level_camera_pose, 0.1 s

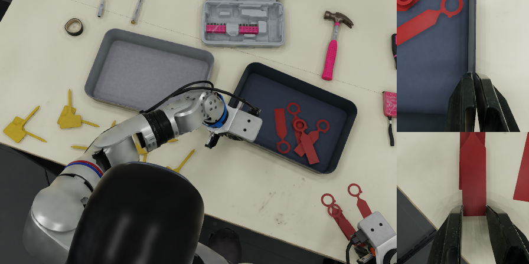R 338 912 47, -20 93 32, 86 1 50, 22. L 92 886 275, 52 84 -13, -42 12 -90, 3. Camera 925, 0 95 31, 100 0 0
R584728262480593532586501550022 L523722319552584487458512410003

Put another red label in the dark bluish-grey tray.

R584729262479593531586502551000 L523722319552584487458512410000
